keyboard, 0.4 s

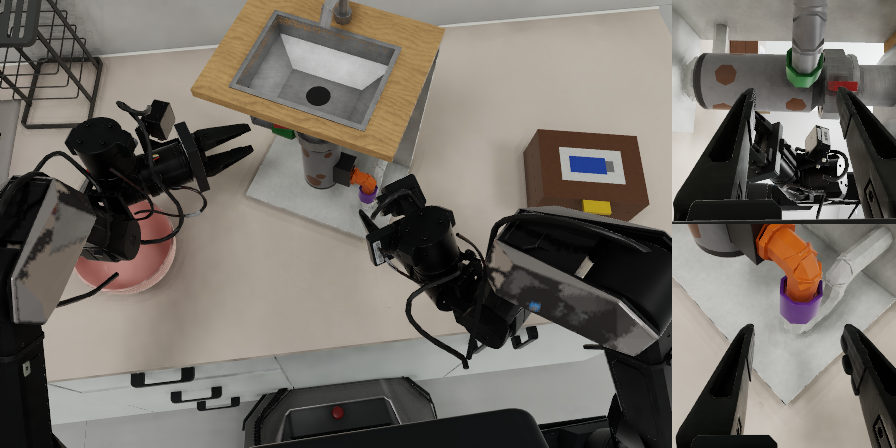R 67 676 331, -39 46 80, 90 -1 44, 49. L -131 599 398, 89 6 45, 5 -100 3, 43. Camera 763, 0 91 42, 100 0 0

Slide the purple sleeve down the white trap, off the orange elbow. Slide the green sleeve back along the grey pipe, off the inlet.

R> f1 w1 x1 L> x2
